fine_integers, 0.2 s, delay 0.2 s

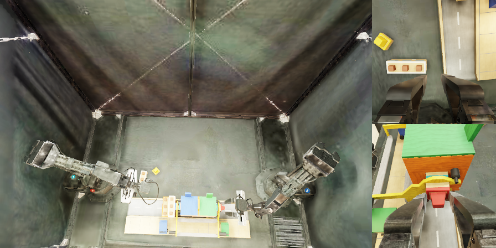R -122 -167 114, 1 87 -49, 100 -1 0, 30. L -47 263 104, -3 -20 -98, -99 10 1, 23. Camera -224 7 1240, 44 1 -90, 3 -100 0
-12195,-16677,11416,-15871,-15663,-9301,3048,-4744,26254,10369,19916,-22075,1943,2252

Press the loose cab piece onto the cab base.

-11973,-16867,11125,-15983,-15658,-9248,0,-494,26070,8601,19781,-22206,1927,2220
